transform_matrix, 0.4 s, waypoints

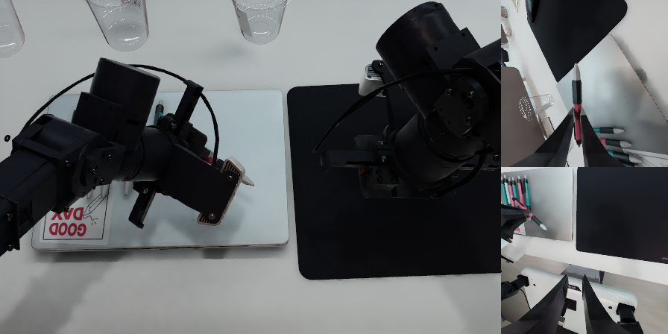R 286 -115 204, 9 24 -97, 7 -97 -24, 22. L 376 73 104, 35 -49 -80, -68 44 -58, 10. Camera -3 4 849, 44 1 -90, -1 -100 -2
right matrix: 0.993 0.071 0.090 0.286 0.047 -0.968 0.245 -0.115 0.105 -0.239 -0.965 0.204; gripper: 0.022
left matrix: -0.637 -0.684 0.355 0.376 -0.750 0.444 -0.491 0.073 0.178 -0.579 -0.796 0.104; gripper: 0.010

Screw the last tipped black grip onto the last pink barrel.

right matrix: 0.994 0.081 0.079 0.284 0.059 -0.968 0.245 -0.115 0.096 -0.239 -0.966 0.203
left matrix: -0.988 -0.151 -0.026 0.393 -0.148 0.985 -0.090 0.105 0.039 -0.085 -0.996 0.074; gripper: 0.000
